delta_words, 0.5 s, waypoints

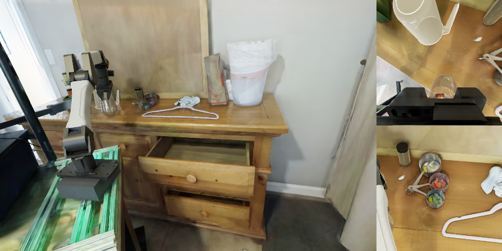R -503 290 998, -23 93 30, 96 17 22, 21. Camera 385, -4 44 90, 100 10 0

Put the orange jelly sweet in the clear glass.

R right 3 down 4 away 6 tipaway 1 cw 1 tipright 2 close 3
